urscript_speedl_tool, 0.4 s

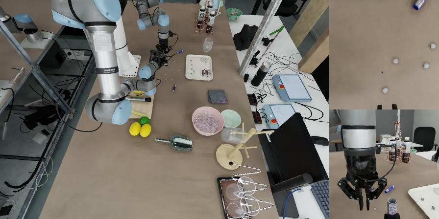R -3 837 1035, 39 35 85, 91 0 -42, 12. L -7 934 1200, 0 100 0, 91 0 -42, 17. Camera 1011, 0 82 57, 100 0 0

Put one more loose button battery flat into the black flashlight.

speedl(in_tool([0.000, 0.000, 0.000, 0.00, 0.00, 0.00]), a=5) # right
rq_move(254) # right
speedl(in_tool([0.001, 0.000, 0.042, 0.00, 0.00, 0.00]), a=5) # left
rq_move(205) # left
